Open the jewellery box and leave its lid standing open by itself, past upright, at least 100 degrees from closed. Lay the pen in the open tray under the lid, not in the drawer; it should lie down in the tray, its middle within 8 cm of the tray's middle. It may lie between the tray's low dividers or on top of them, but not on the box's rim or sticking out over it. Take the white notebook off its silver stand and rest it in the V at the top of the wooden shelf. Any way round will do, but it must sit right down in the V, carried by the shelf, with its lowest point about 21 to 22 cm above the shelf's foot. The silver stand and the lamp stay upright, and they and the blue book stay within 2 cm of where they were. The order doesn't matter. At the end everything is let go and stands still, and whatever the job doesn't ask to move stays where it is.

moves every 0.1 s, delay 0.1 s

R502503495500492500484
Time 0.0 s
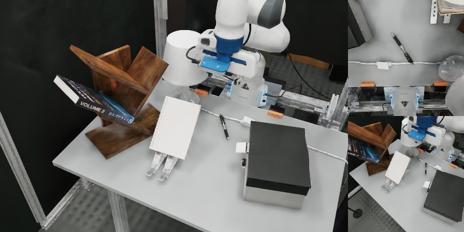C542 R541666479498600498414499551080e596594584

R504506489500484500484
R507511481500475500493
R507513477501469500500
R508513475501468500500
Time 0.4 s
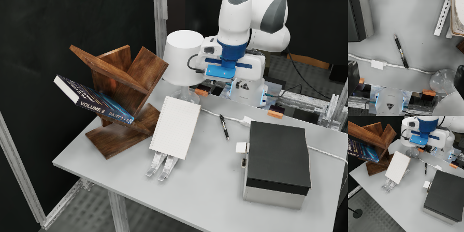C542 R543670473499600498403499523065e594593581

R507512476500467500500
R507512477500467500500
R507513477500468500500
R508513475501468500500
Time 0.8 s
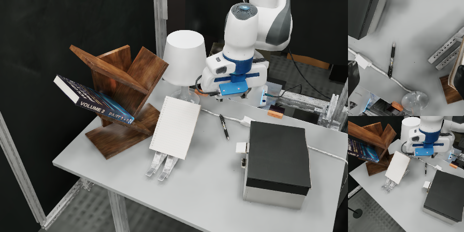C542 R547675463499600499404499473065e588592572

R508513475501467500500
R508513476500467500500
R507514477500467500500
R507517477500467500500
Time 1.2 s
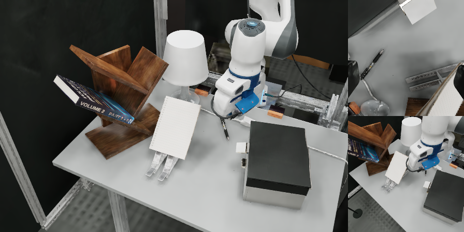C542 R550681453499600499429499429065e585592562

R508518475501468499500
R507525478501472499500
R506530481500476499500
R503526489499486500500
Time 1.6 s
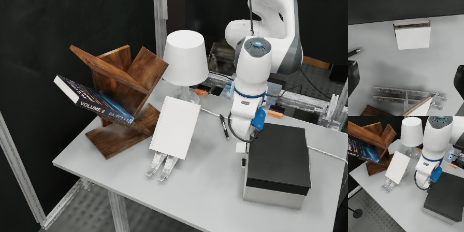C542 R554691444500600501468501405065e583594551

R501518495499494500500
R500505499
hold
hold
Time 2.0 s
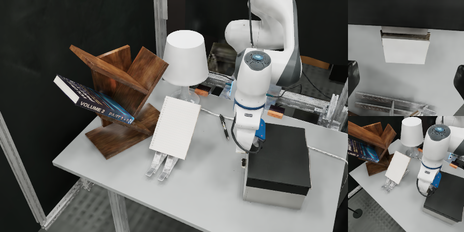C542 R554697442500600500477500403065e582595546

hold
R500511500
R500523500
R499532500
R499531500
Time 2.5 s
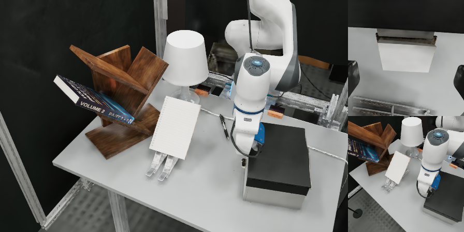C542 R554703442500600500477500403065e581596543

R500519500
R500511500
R500503500500500500474
R500502500500500500474
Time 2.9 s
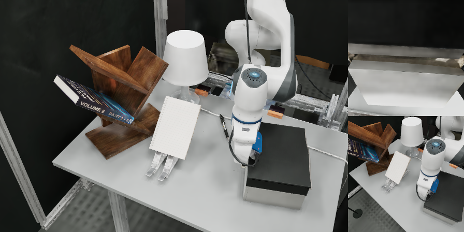C542 R554711442499600500477500403058e581597539

R500501500500500500488
R500501499500500500492
R500501499500500500492
R500500499500500500492
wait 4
R500495499
R500490499500500501490
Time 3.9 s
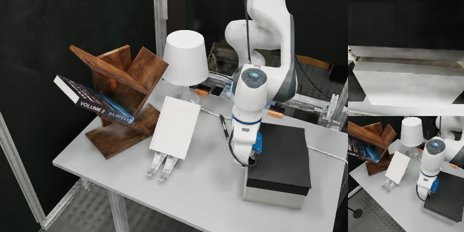C542 R554711442500600500477500403047e581597539

R502476499501500504490
R504465499501500506490
R510456498501500507490
R515453498501501507490
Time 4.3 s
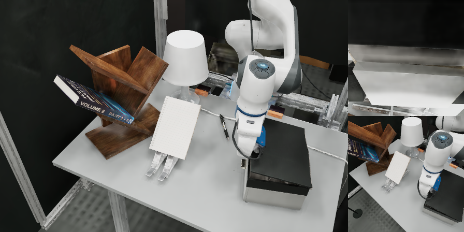C542 R555700441494600502478500402047e582595544

R521454496501501508490
R526456495501500508490
R530462494501500508490
R534465493501500508490
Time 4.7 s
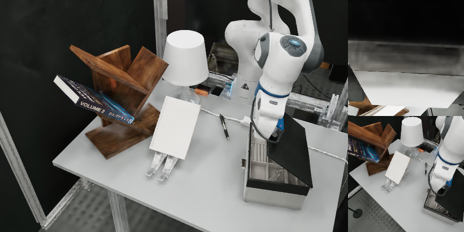C542 R565679439482598504478500402047e586594551

R538470492502501508490
R541474492502501508490
R543480491502501508490
R543485491502501508490
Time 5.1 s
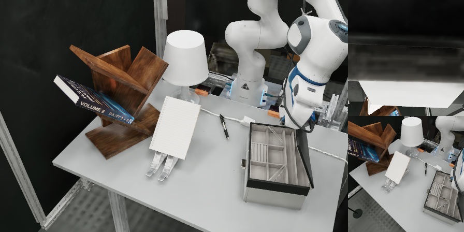C542 R582667435471595507478500402047e589594549

R545492490502501508490
R546496489502501508490
R545502489502501508490
R543506489502501508490
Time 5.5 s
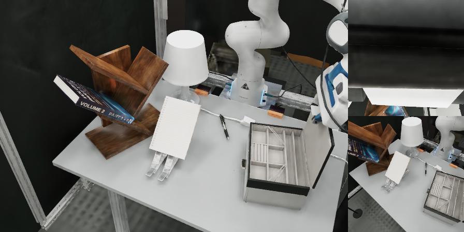C542 R600664431461592509478500402047e592596542

R533509491501500506490
R526510493501500505490
R514506495501500504490
R508505496501500503490
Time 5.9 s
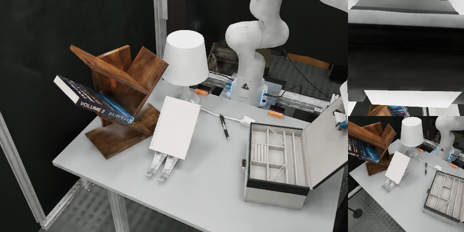C542 R615668428454588511478500403047e596600533

R502502498
R498500499
R497500499
R497500499
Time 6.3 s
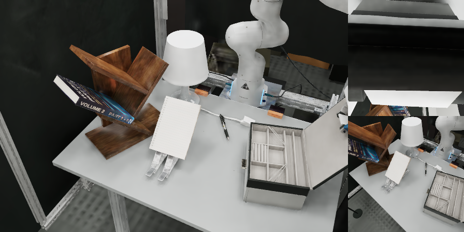C542 R616668427453588511477500403047e597601531

R497500499
R497500499
R498500499
R498500499
R498500499500500501518
R498500499500500501518
R499500499500500500510
hold
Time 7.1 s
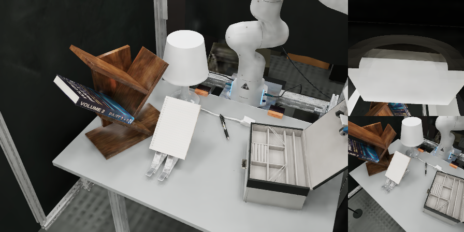C542 R616669427452587511477500403063e597601530

hold
hold
R492496504
R484493506
R475484511499503497500
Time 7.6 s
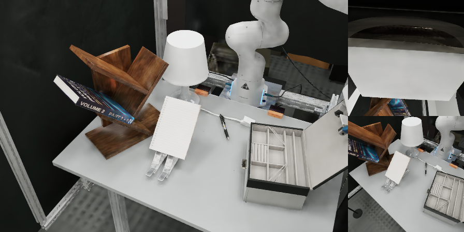C542 R614668427452587512477500403063e597600532

R474479515497505495500
R467486528497510494469
R463499539497514494469
R461519543497518496483
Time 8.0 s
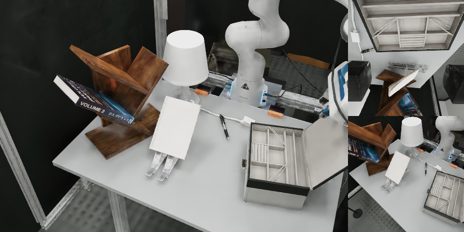C542 R601661436460591514465499406041e593596543

R464528544497519497500
R468535544498519498500
R468535543497519498500
R469536542497519498500
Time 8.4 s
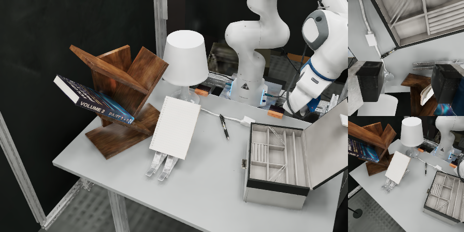C542 R586672455469592521440498420032e590592559

R469538542498519498500
R470538541498519499500
R470537541498519499500
R470538541498519499500
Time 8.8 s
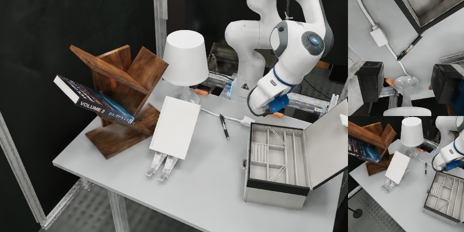C542 R573688473478594527419498441032e589592569

R469539540498519499500
R470542536498519499500
R471543534498519499500
R476540523499515499500
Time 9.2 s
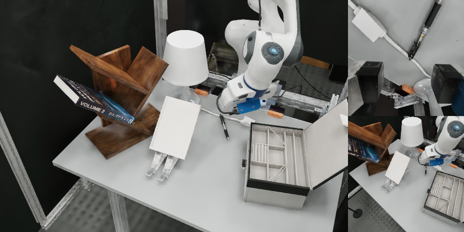C542 R560704490488594530405498468032e588592573

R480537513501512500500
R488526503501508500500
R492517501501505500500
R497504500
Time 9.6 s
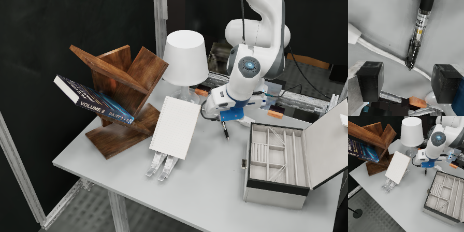C542 R553718495494594533401499484032e585592565

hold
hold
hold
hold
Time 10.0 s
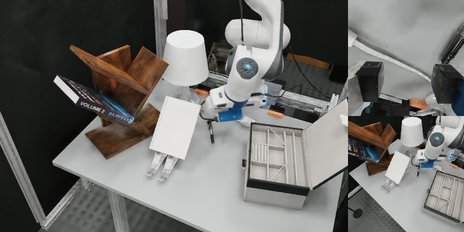C542 R553719495494594533401499485032e585592564

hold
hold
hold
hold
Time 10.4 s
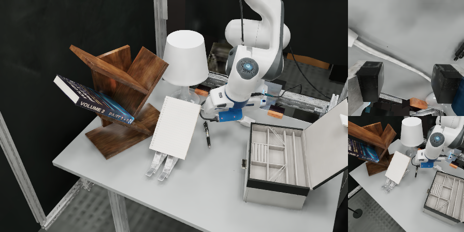C542 R553719495494594533401499485032e585592564

R489503502494502500500
R478506504489504499500
R461514507482507497500
R455518506478508497500
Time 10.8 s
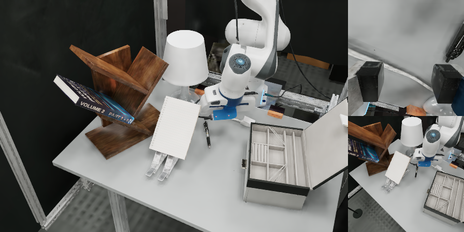C542 R546720496496597522400498490032e583592565

R463525500482506497500
R477529494489504498500
R492523487495502499500
R497516490
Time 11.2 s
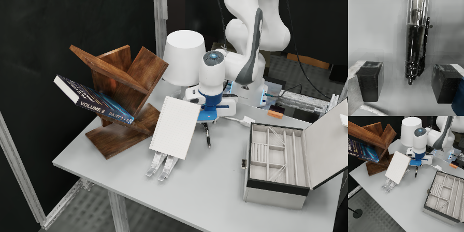C542 R533730496500600501400500499032e578593559

R500507496
R499504497
R498502498
R499501498
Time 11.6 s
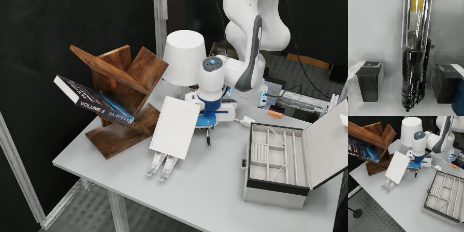C542 R533733494500600500400500499032e576594552

R499501500500500500468
R499501500500500500468
R499500499500500500484
R499500499500500500487
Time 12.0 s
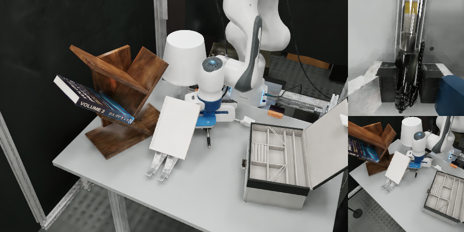C542 R533734494500600500400500499014e576594553

R499500500500500500487
R499500500500500500487
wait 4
R502487500
R505474500499501500490
R523456495498505501490
R540451491498507501490
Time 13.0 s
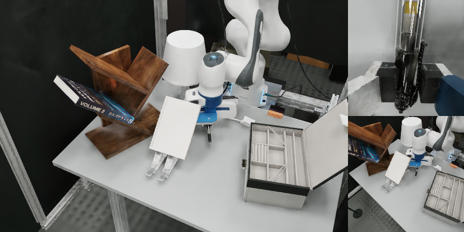C542 R535726493500600499400500501014e579593560

R550453480499508501490
R547458474499508500490
R542464463500507500490
R541466457501506499490
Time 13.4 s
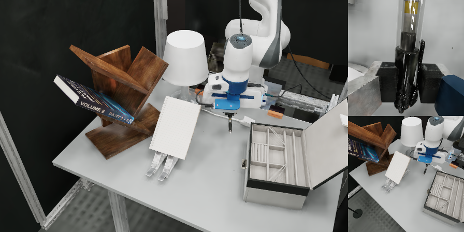C542 R553707483498600496401498512014e588593577

R538475450502505499490
R537483446502504499490
R535495444502504499490
R535500445502504499490
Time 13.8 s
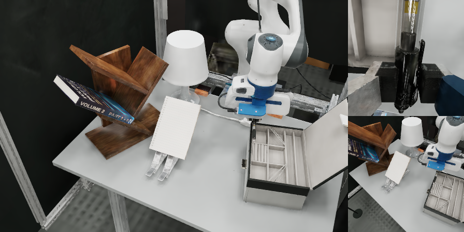C542 R569697461499600498402499519014e588592567

R525513460502503499490
R516524474
R504525491
R502519497
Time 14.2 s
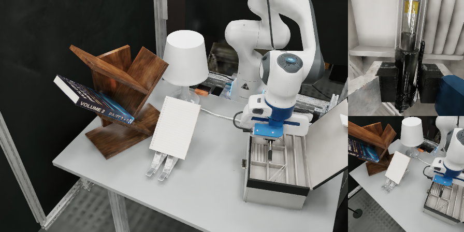C542 R578704446500600500403500522014e586594550

R500510500
R500506500
R500503500
hold
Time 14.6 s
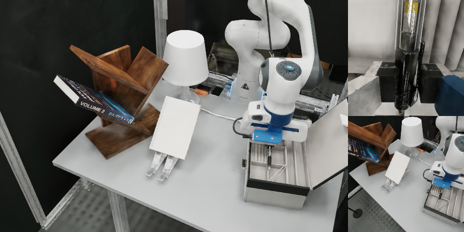C542 R578708446500600500403500522014e586594546

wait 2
R500500500500500500517
R500500500500500500517
R500500500500500500512
hold
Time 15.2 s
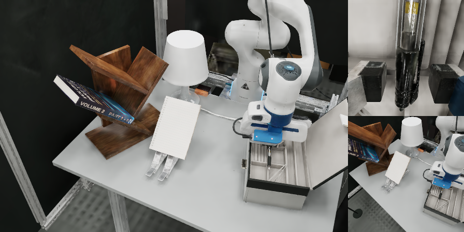C542 R578708446500600500403500522029e586594546

hold
hold
R499486501500499501500
R498473501501499502500
R485462510506493512500
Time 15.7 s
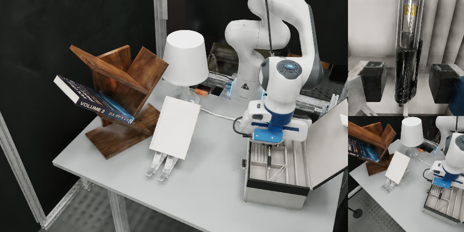C542 R578703446499600500402499521029e586594549

R473463516511487522500
R467473519512486527515
R468480518512485526515
R467486519512485526506
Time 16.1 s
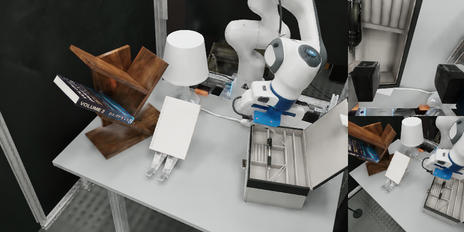C542 R567692453468594512405467500040e588593555

R466486518512484527500
R467488519511484527500
R467489519511485526500
R464492518511485526500
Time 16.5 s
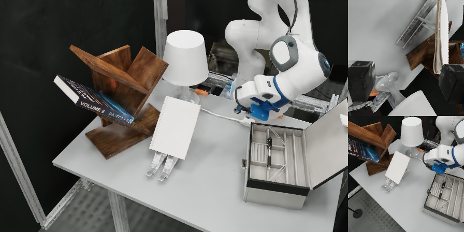C542 R553686461431571516428437470043e589592558

R463494517511484527500
R463505515509487523500
R464512513507490520500
R473512505504494511500
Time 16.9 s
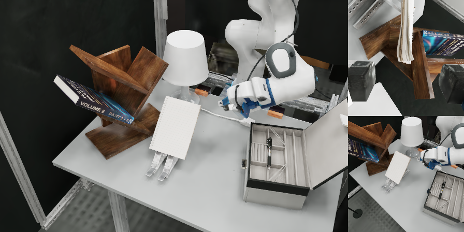C542 R538686468408539508463424447043e590592559

R483510501501497505500
R494502499
R498500500
hold
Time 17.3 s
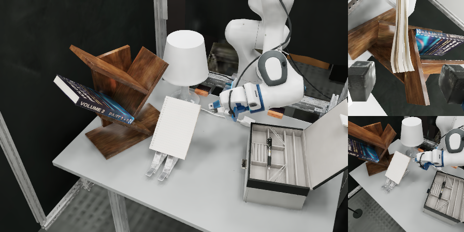C542 R532689470405532505471423444043e588593556

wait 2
R492504500
R485508500
R474513500
R470513500
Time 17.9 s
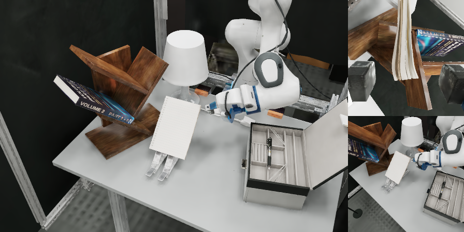C542 R528691470405532505471423444043e587593554

R473511500
R479508499
R488504499
R492502500
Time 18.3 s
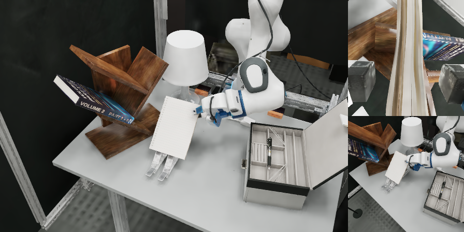C542 R518695470405532505471423444043e583594550

R497501500500500500460
R499501500500500500460
R499501500500500500473
R499501500500501499493
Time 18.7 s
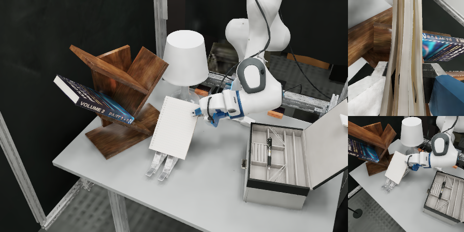C542 R516695470405532505471423443007e583594550

R499501501500501499493
R499501501500501500493
hold
hold
